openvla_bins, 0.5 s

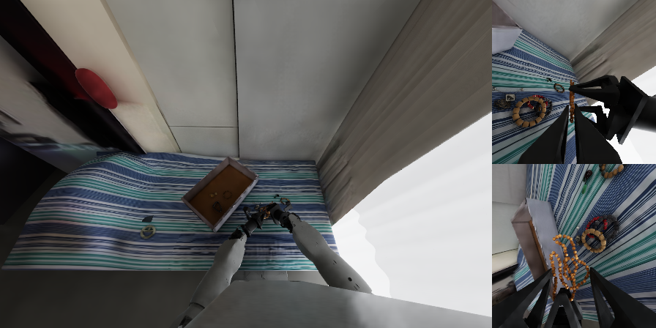R 146 284 887, -35 3 94, 46 87 14, 58. L 106 293 868, 70 -46 55, 55 -14 -82, 9. Base. Camera 1041, 0 -59 -81

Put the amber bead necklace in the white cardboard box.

128 128 128 128 128 129 208 128 130 130 125 128 128 9 128 128 128
